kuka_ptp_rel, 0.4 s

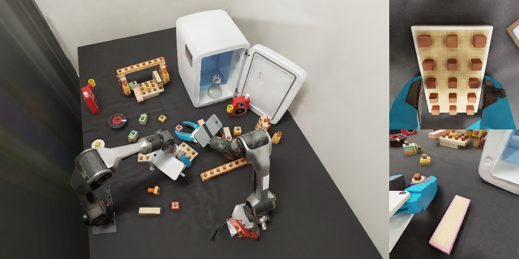R joints 2 116 -37 -34 -60 146, 414 -10 18, 63 71 -33, 75 -66 0, 54. L joints 20 105 -71 3 52 -58, 255 -4 15, 13 -11 -98, 67 74 1, 93. Camera -191 -45 1030, 51 -3 -86, -3 -100 1

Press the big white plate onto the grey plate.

R: GRIP(54.9)
L: PTP_REL {A1 -0.29, A2 -0.03, A3 0.06, A4 0.57, A5 -0.07, A6 -0.65}
L: GRIP(52.6)
